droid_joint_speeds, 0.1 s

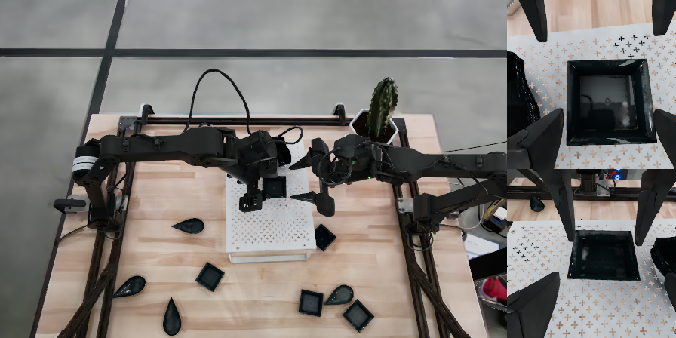R joints -10 70 50 -11 -9 -6, 41 -76 236, 0 87 -50, 100 1 2, 73. L joints 7 107 101 -54 3 7, 37 -7 225, -1 -53 -85, -100 3 -2, 60. Camera -305 24 1040, 43 0 -90, 1 -100 0

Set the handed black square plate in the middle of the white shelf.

[0.03, -0.06, -0.09, 0.12, -0.02, 0.03, 0.07, 0.01, 0.03, 0.03, 0.00, -0.01, -0.01, 0.39]
